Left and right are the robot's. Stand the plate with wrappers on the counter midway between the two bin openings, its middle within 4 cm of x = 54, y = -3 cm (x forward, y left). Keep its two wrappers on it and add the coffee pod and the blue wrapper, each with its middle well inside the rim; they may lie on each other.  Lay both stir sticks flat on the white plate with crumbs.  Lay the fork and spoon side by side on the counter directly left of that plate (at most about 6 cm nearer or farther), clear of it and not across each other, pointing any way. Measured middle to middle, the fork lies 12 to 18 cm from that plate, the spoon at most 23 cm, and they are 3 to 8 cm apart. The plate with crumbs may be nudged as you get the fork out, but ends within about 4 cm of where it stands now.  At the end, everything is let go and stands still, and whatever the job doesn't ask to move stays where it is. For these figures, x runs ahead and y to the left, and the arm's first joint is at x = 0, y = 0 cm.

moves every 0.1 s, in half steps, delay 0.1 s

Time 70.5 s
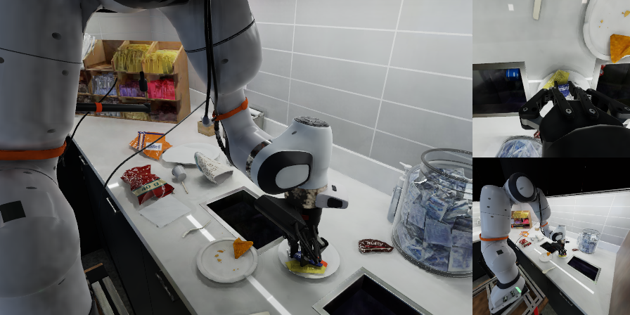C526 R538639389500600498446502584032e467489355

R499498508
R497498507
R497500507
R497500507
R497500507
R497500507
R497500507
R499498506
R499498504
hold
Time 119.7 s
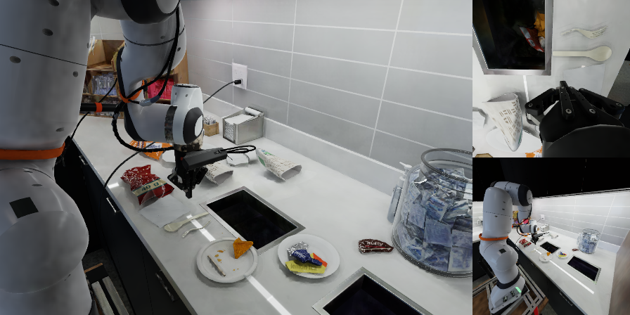C526 R464636452495600502420497440004e456490367

R551472401506502497496
R553472401505502495496
R553472401507502495496
R539472426507500495496
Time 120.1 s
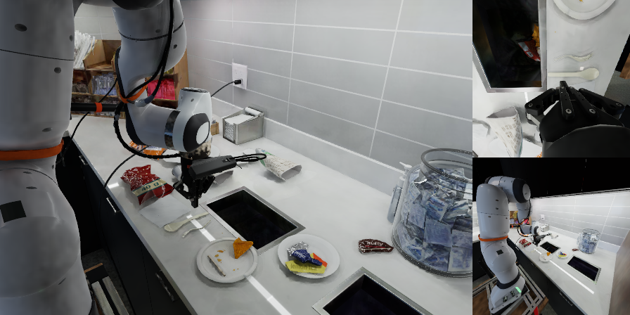C526 R471636438494600502419496441004e454486361

R537472424507500495496
R540474421507500495496
R547474412507502495496
R542476429507502493496
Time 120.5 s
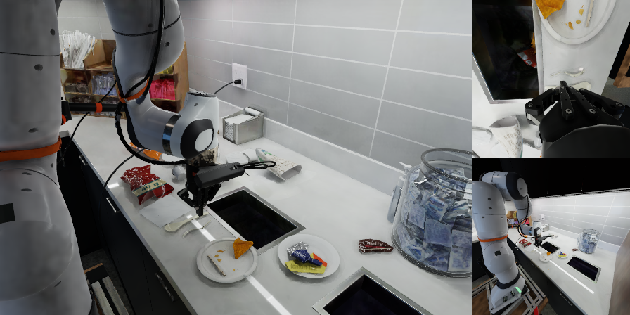C526 R476635428493600502419496442004e452484356

R543476425507502493496
R542476421505500493496
R549476412505500493496
R544476429504500491496
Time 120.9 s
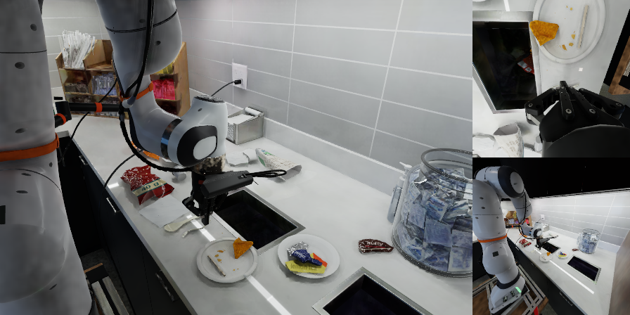C526 R480635418493600502418495443004e450482352

R547476424506502491496
R548478420506502491496
R554478409506502491496
R547478424504500491496
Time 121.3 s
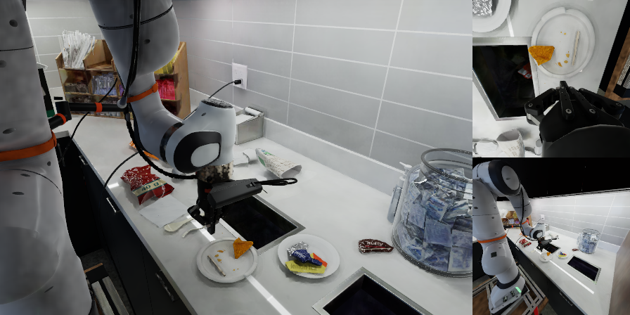C526 R485635408493600503417496444004e447480348

R549480422504500491496
R548480420504502491496
R546482420504502491496
R545492425504502491496
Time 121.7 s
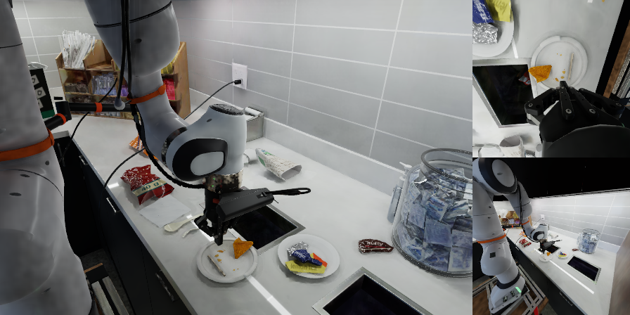C526 R491635398493600503417496445004e446479346

R539500436504500491496
R531504449504500491496
R524510465505500493496
R519516480505500493496
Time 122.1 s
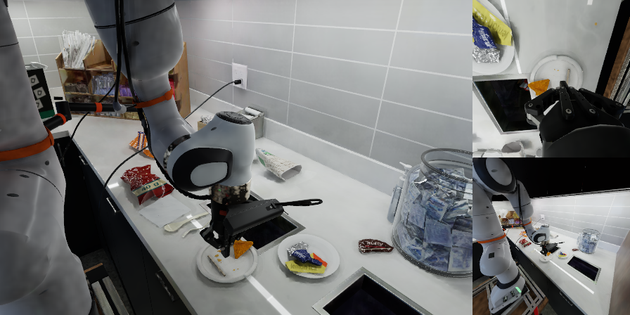C526 R494636390494600503416497445004e447479344

R516518489505500493496
R515516491503500495496
R515516491503500495496
R517514491503500493496
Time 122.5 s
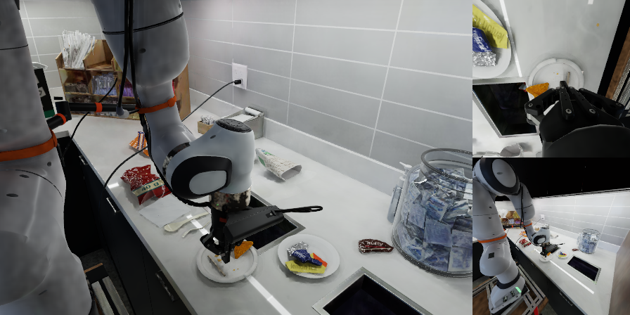C526 R494640389494600503416497446004e450480346

R519514492503498493496
R519514494503498493496
R519508494503498493497
R520500496503500493497
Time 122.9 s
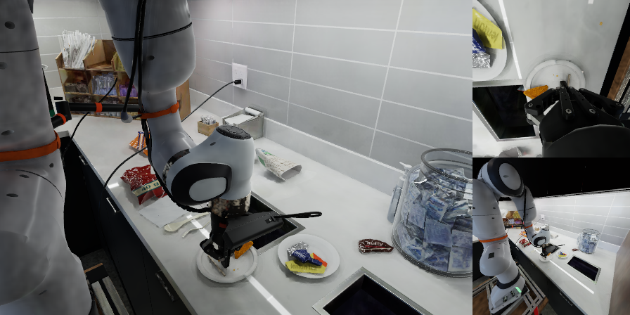C526 R494643389494600504416497445004e453481347

R520496496503500493497
R522492498503500493497
R522490498503500493497
R522490498503500493497
R522490498503500493497
R522490498503500493497
R522490498503500493497
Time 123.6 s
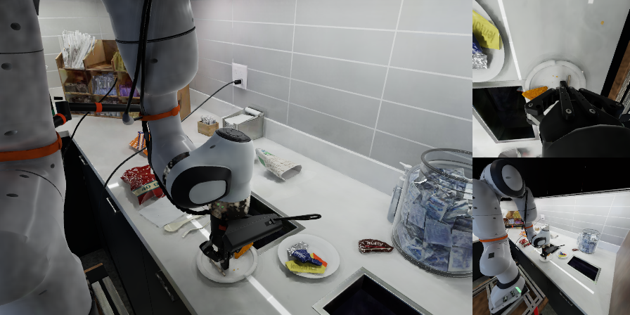C526 R494643389494600504416497445004e455482347

R518492497503500493497
R513492495
R508494497
R503494495
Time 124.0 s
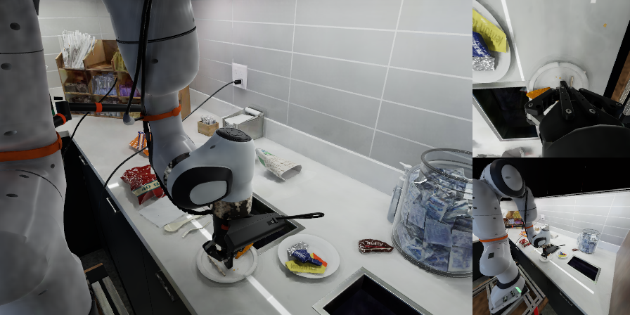C526 R496643389496600505416500446004e455482347

R501496496
R501496496
R501496496
R501496496
R501496496
R501496496
R501496496
R499496496
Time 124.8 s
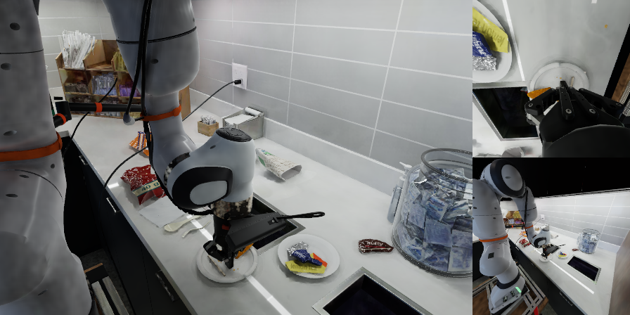C526 R496643389497600505416500445004e455482347

R499496496
R497496496
R495498497
R495498497
R495498497
R495498497498500500514
R495498497498500500509
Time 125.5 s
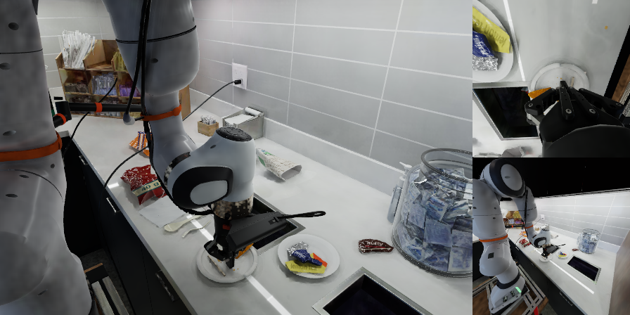C526 R497642389497600505417501445004e455482347

R495498497498500500508
R493498497
R493498497
R494498499
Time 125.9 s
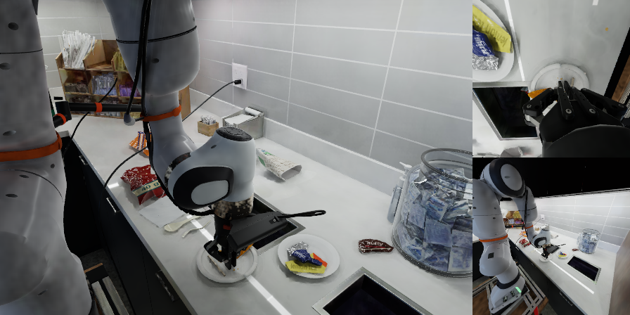C526 R497642389497600505417501444012e454481346

R494498499
R494498499
R494498499
R494498499
R494476499
R494454499
R485426517501504504540
R476404535503506504540
R465420563505504503540
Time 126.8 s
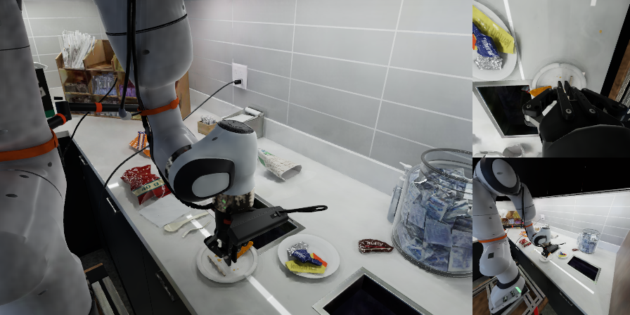C526 R497636389496600504416499446023e447479344

R457442585505502503533
R451468597505504503525
R460488579503504506516
R460500581503506508508
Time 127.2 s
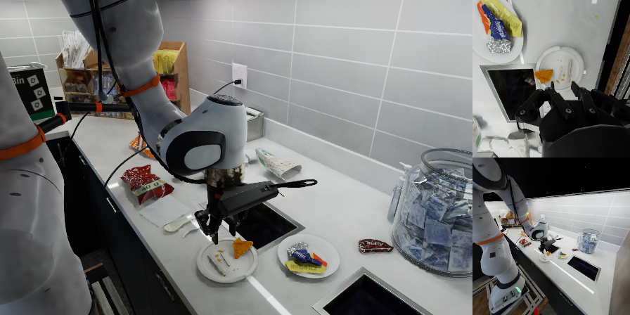C526 R491628400498600506416501445056e438477342

R461504587504506509500
R455506600504506509500
R463508586502504510500
R461510588502504510500
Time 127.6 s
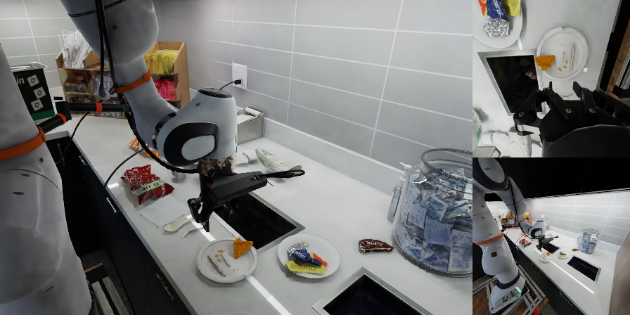C526 R487627410497600507415502447056e438478344

R462510592502504510500
R456510602502504510500
R463510586502502510500
R461512588500502510500
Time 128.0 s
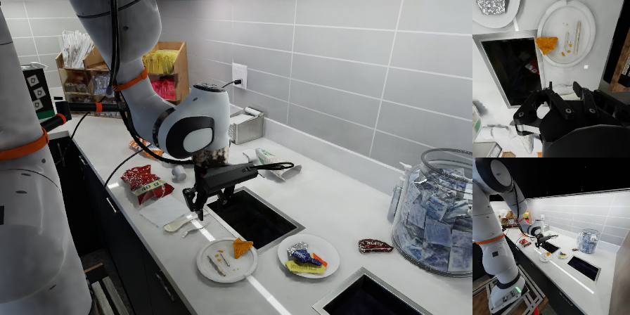C526 R482627420496600508415501448056e441479347

R460512591500504510500
R456512602500504510500
R461512587502504510500
R459512589502504510500
